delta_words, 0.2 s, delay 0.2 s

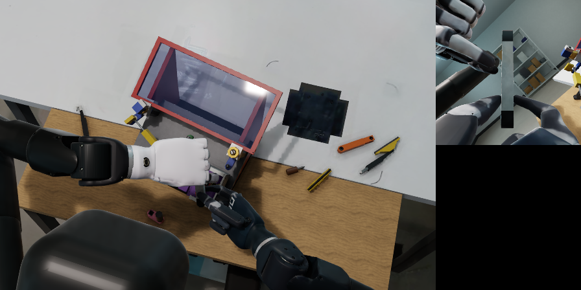R -34 1069 393, -89 -23 40, 15 67 72, 12, tips 1 93 167, 1 130 179, -12 97 120, -32 101 120, -51 103 119. L -36 1029 402, 17 94 28, 99 -16 -6, 32, tips -13 108 156, -14 162 161, 5 116 106, 20 117 104, 41 119 105. Camera 1315, 0 91 41, 100 0 0

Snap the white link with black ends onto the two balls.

R right 0 close 12t500500500i500500500 L right 1 down 13 away 6 tipaway 0 open 6t500500500i500500500m500500500
